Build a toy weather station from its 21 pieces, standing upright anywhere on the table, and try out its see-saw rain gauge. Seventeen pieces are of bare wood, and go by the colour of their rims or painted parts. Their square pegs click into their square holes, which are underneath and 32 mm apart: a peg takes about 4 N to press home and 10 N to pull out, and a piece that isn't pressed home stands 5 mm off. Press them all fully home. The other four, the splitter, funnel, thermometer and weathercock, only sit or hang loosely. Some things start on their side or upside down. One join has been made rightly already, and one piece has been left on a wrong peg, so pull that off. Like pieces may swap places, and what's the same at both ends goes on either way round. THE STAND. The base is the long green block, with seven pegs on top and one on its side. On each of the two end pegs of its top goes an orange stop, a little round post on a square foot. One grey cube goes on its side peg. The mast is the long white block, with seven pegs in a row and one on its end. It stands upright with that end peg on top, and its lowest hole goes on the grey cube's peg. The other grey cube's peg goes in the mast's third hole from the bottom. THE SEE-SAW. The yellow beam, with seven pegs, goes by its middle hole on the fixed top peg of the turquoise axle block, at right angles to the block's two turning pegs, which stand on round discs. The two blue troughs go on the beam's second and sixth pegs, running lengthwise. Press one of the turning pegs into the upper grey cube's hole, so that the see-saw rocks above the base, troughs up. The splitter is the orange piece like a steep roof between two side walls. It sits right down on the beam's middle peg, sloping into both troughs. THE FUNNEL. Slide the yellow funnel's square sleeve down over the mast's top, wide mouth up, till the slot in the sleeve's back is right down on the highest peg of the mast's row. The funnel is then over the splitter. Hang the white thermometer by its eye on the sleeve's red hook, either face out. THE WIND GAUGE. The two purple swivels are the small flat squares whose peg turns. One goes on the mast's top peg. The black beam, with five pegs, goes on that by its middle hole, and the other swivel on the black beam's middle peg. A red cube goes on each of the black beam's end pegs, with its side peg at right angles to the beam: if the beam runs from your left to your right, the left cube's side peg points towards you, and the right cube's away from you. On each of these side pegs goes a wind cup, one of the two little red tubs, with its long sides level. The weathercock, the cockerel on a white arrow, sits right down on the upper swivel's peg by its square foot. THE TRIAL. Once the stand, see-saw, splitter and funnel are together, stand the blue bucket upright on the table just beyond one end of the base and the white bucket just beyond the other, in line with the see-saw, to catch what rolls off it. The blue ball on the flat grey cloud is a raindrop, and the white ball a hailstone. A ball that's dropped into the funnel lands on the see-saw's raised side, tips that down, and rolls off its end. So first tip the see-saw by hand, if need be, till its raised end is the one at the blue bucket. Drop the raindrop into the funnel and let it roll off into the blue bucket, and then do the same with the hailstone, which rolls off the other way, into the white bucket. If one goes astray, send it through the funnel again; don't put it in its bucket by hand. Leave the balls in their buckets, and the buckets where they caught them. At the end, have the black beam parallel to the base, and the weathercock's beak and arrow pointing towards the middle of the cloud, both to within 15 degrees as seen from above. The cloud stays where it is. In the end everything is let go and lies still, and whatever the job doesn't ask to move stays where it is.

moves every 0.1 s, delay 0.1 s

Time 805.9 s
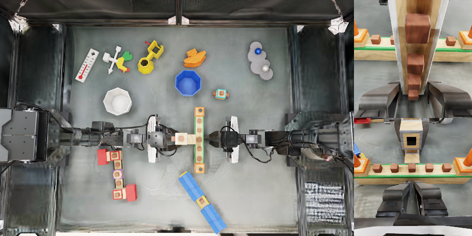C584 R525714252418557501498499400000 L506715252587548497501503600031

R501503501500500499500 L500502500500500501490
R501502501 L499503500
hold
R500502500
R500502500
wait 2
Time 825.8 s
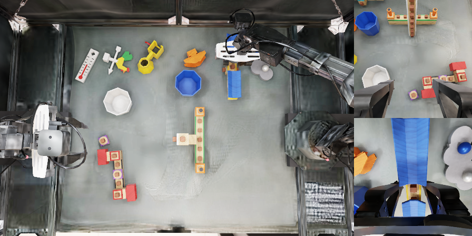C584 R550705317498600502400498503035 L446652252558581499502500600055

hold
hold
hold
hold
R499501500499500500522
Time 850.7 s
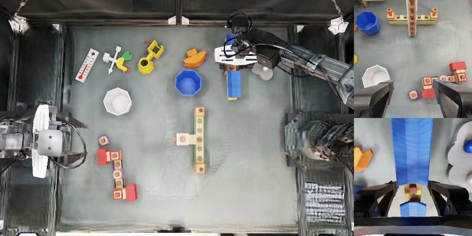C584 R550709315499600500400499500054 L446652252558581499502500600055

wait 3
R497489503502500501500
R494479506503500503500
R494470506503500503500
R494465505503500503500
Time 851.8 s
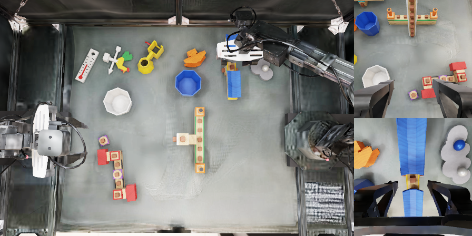C584 R550698315499600500400499501055 L446652252558581499502500600055

R499493502500501500500
R500503502
R499504503
R499503502
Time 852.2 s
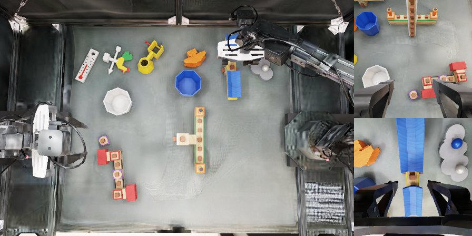C584 R550697315499600500400499501055 L446652252558581499502500600055

hold
hold
hold
R501509501
R501517502499500500500
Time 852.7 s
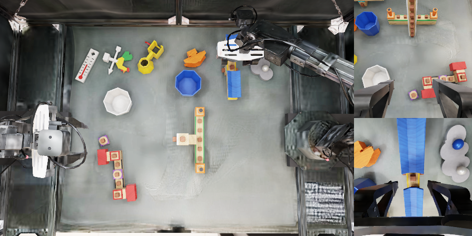C584 R550698315499600500400499502055 L446652252558581499502500600055

R501524502
R501527502500499500500
R501522502
R501516502
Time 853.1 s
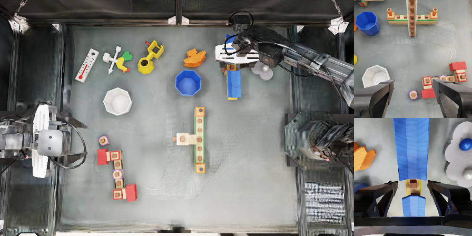C584 R550705315499600500400499502055 L446652252558581499502500600055

R501508502500499500462
R502503501500499500462
R502501501500499500476
R501500502500499500487
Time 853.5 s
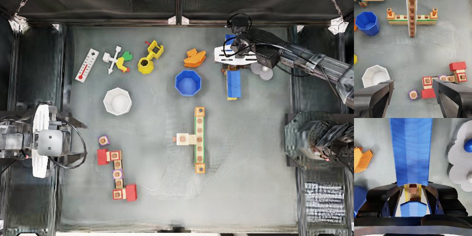C584 R550709315499600500400499501031 L446652252558581499502500600055

R501500502500499500487
R502501501500499500487
hold
hold
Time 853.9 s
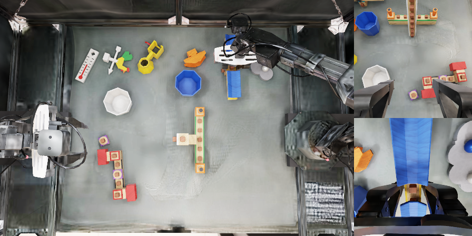C584 R550709315499600500400499500031 L446652252558581499502500600055

hold
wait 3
R498489504501501501490
R495478507502501502490
R496470506502501502490
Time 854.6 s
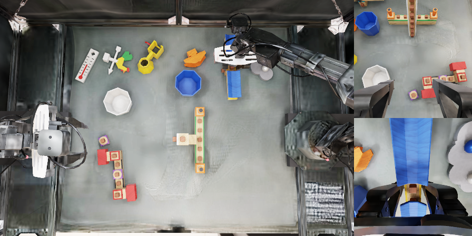C584 R550708315499600499400499500031 L446652252558581499502500600055

R494464506503500503490
R497479501501500501490
R501497497500499500490
R500505498
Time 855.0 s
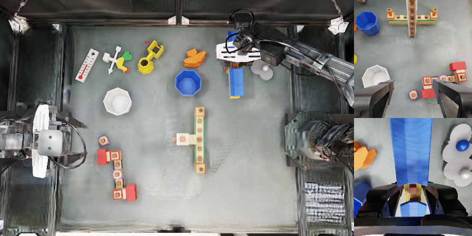C584 R550703315500600499400500500031 L446652252558581499502500600055

R500508499
R499506499
R498502500
hold
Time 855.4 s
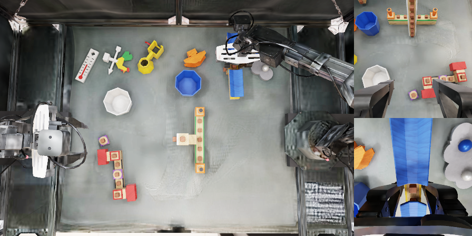C584 R551705315499600500400499500031 L446652252558581499502500600055

hold
R499498499
R499498499
R499498499
R499498499
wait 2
R499498501
R499498501
R499498501
R498501501501501500490
R497504501503501500490
R497506501503501500490
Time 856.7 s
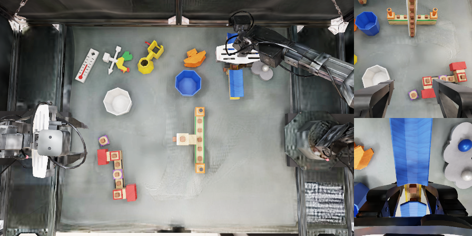C584 R551705315500600500400500500031 L446652252558581499502500600055

R496507499503501500490
R499509498
R500511498
R501509497
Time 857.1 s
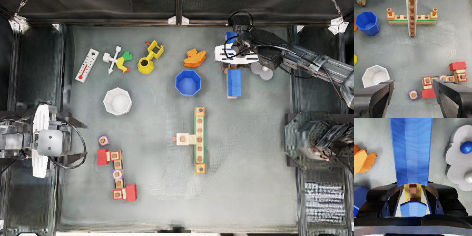C584 R549706316498600504400498501031 L446652252558581499502500600055

R501507497
R501506497
R501506497
R501506497
R501506497
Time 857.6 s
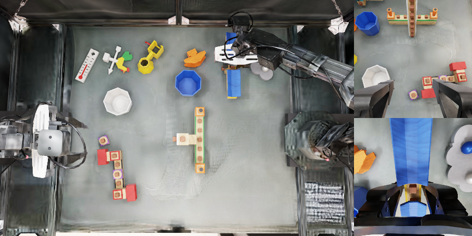C584 R550707316499600504400499501031 L446652252558581499502500600055

R500505497
R500502498
hold
hold
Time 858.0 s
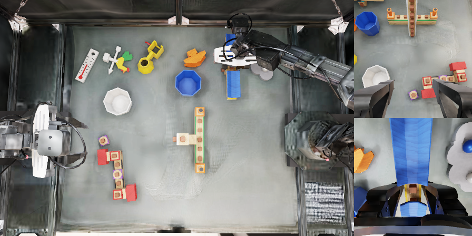C584 R550708315499600503400499501031 L446652252558581499502500600055

hold
R500500500500500500525
R500500500500500500525
R500500500500500500518
hold
